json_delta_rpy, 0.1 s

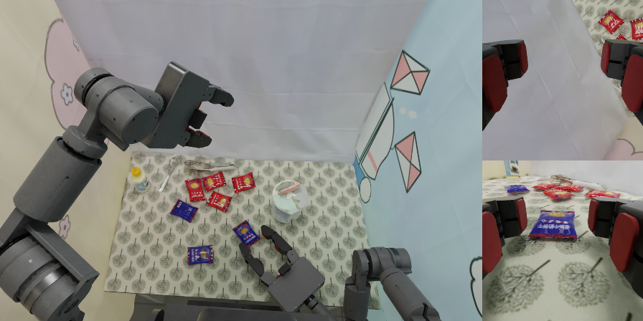R 378 -23 39, 72 67 -18, 68 -74 1, 93. L 574 116 535, 50 -28 -82, -65 50 -57, 106. Camera 37 11 1261, 49 3 -87, 6 -100 0

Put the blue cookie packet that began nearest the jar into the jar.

{"right": {"position": {"x": 0.0, "y": 0.3, "z": -0.8}, "rotation": {"roll": 0.1, "pitch": 0.0, "yaw": -0.1}, "grip": 0.82}}
